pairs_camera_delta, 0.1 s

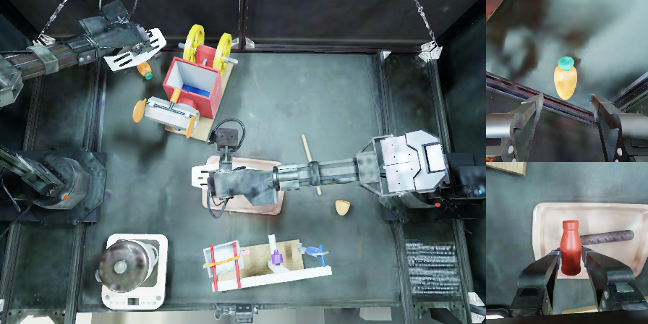R -42 42 798, -2 -3 100, 100 5 2, 27. L -284 -277 845, -25 -11 96, -84 52 -16, 53. Camera 850, 4 -22 -97

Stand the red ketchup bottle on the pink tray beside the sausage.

R: position x=-10 y=+20 z=-7 rotation rx=+0.2 ry=-0.8 rz=+1.1 grip=-27 | L: position x=+0 y=+0 z=+0 rotation rx=-0.1 ry=-0.1 rz=+0.0 grip=+1
